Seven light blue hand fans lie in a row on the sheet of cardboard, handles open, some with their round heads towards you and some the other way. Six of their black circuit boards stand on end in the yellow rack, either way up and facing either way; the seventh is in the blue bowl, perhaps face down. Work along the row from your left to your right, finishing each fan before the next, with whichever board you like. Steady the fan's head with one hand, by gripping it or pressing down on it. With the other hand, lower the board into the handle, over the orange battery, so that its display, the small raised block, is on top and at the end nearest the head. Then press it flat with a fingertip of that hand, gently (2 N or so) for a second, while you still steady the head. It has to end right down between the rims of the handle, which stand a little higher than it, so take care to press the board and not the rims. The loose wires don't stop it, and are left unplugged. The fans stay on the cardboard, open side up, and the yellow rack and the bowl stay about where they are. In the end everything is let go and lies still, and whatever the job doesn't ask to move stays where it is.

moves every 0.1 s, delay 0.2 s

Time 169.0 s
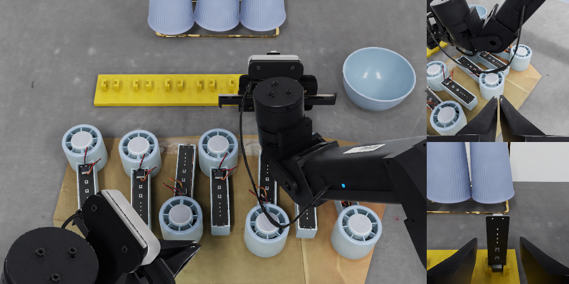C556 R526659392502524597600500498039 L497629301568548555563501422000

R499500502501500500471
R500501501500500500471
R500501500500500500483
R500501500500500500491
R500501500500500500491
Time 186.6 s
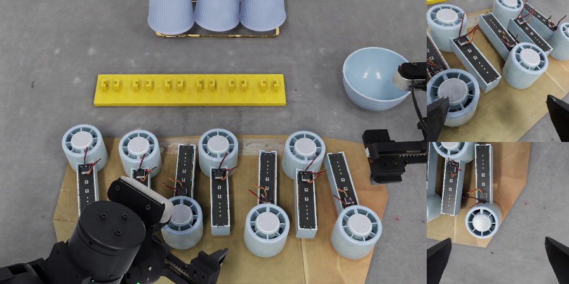C556 R561638325485598516598513512088 L493655316558560556578479441087

R509498492507498505500 L471477507506498493500
R507499493507498504500 L470478507506498494500
R507501494507498504500 L469477507506498494500
R507502494506498505500 L470478507506498495500
R506504495507498505500 L469479507506498495500
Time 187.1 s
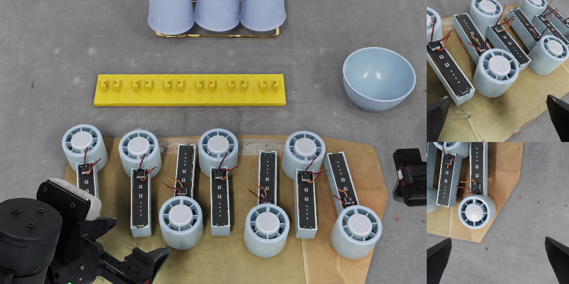C556 R566639320480595523598517513088 L475654315557559556580473447087

R505505495507497505500 L468479507507498496500
R505505496507497504500 L469479507507498496500
R505506497507498504500 L469479507507499497500
R505507496508498505500 L467479507507499497500
R504506497508498505500 L471478508509499498500
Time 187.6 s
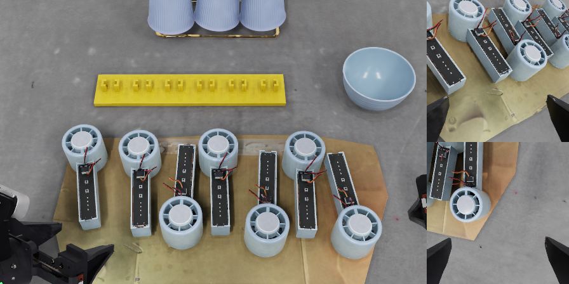C556 R570643316475592529597521515088 L458654314557560556582465454087

R503504499508497505500 L471478509509499499500
R502504500508497504500 L470478510508499500500
R501503500507497504500 L472479509508499501500
R501501501506498503500 L479482508509500502500
R500499502506498503500 L482482509509499502500
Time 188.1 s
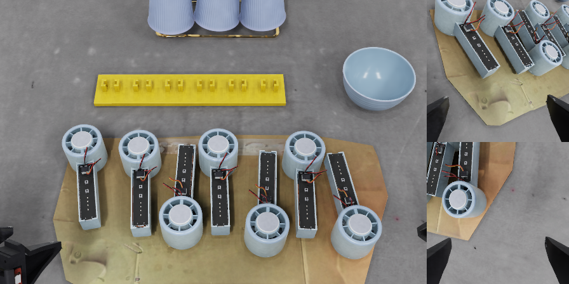C556 R573647313470588536595526517088 L444652314557560556582459461087

R499497503506498503500 L483481510508498502500
R498497503506498503500 L485481511508498503500
R498497503505498502500 L487483510508499504500
R498497502504498502500 L487483510508499504500
R498496502504498502500 L488483511508499504500
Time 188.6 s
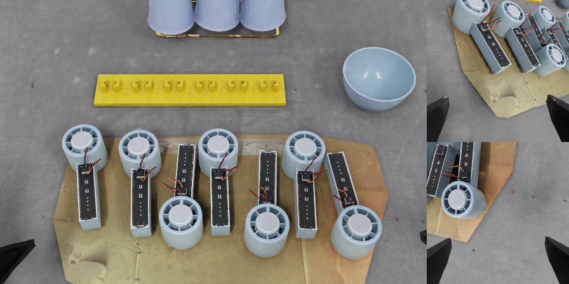C556 R573648312467585540594527519088 L438651313556560557582455466087

R498496502504498502500 L488484511508499504500
R498497503505498502500 L487484511508499504500
R498497503504498502500 L489485510508500504500
R499497502503499501500 L493486510509501505500
R499498501 L494486511510501505500
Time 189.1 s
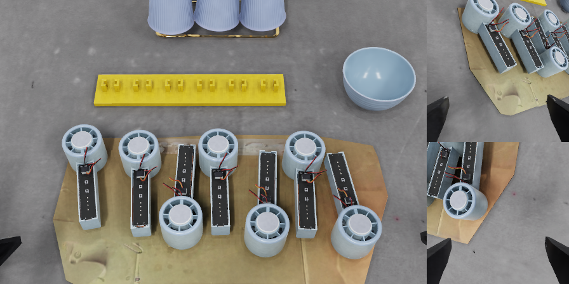C556 R573648313465583543594529521088 L435650313556561557583452470087

L494486511510501505500
L494486511510501505500
L494486511510501506500
L496489509507500504500
L497494505504500503500
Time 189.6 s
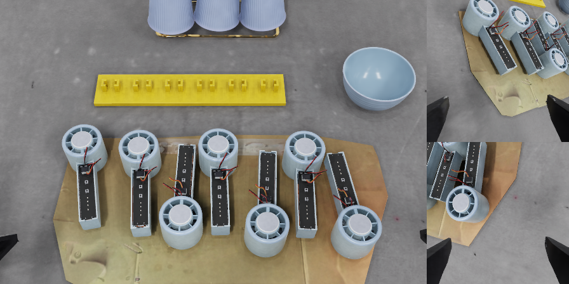C556 R573647313464583544593529522088 L434648314555559559583456467087

L499497503
L499499501
hold
hold
hold
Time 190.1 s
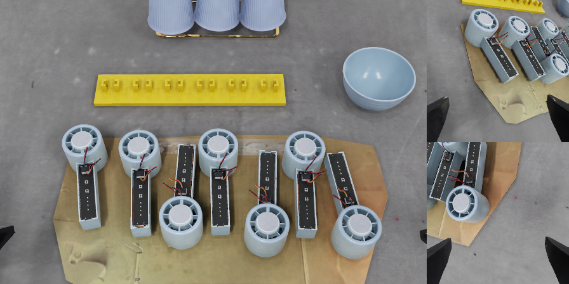C556 R573647313465583544593529522088 L433646316554558561584459465087

hold
hold
hold
hold
hold
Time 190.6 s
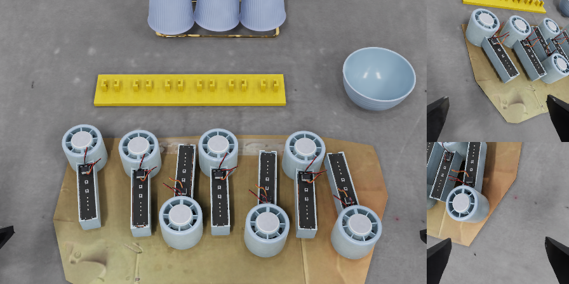C556 R573647313465583544593529522088 L433646316554558561584459465087

hold
hold
hold
hold
hold
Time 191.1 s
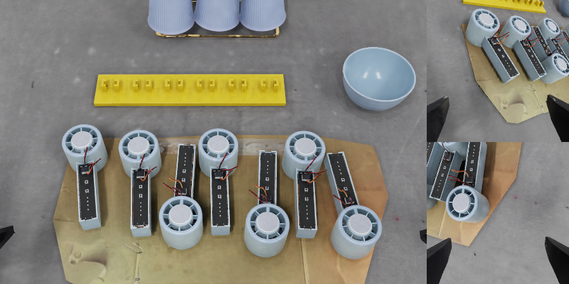C556 R573647313465583544593529522088 L433646316554558561584459465087

done
